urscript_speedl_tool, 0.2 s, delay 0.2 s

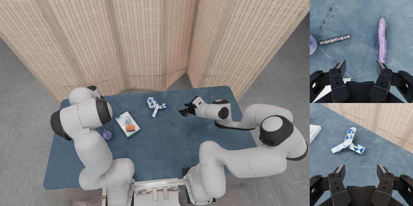R 188 1017 599, -55 67 50, 68 1 73, 60. L -401 1123 594, 0 100 -4, -45 3 89, 58. Camera 1190, -1 85 53, 100 1 0

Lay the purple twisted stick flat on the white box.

speedl(in_tool([0.000, 0.000, 0.000, 0.00, 0.00, 0.00]), a=5) # right
rq_move(76) # right
speedl(in_tool([0.020, 0.025, 0.009, -0.01, 0.01, -0.05]), a=5) # left
rq_move(80) # left
